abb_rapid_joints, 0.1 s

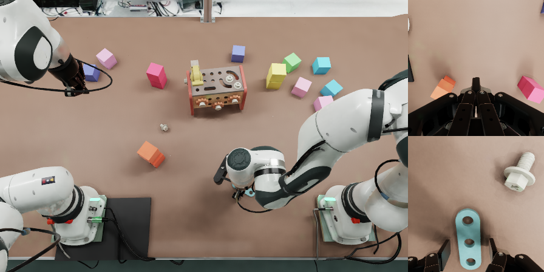R joints 38 19 37 -146 -16 149 30, 58 -138 13, -10 -18 -98, 87 -49 0, 58. L joints 14 -44 -26 -145 -18 104 -92, 330 422 341, 0 0 -100, 100 1 0, 1. Camera -87 27 1040, 35 0 -94, 0 -100 0
T_ROB_R: MoveAbsJ [38.5,18.9,36.9,-145.9,-16.3,148.6,29.8], vmax, fine, tool0;
T_ROB_R: g_MoveTo 58.2;
T_ROB_L: MoveAbsJ [13.6,-43.8,-26.3,-145.2,-17.8,104.2,-92.3], vmax, fine, tool0;
T_ROB_L: g_MoveTo 0.6;

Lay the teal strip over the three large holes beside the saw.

T_ROB_R: MoveAbsJ [38.5,18.9,36.8,-145.9,-16.3,148.6,29.8], vmax, fine, tool0;
T_ROB_R: g_MoveTo 17.7;
T_ROB_L: g_MoveTo 0.0;
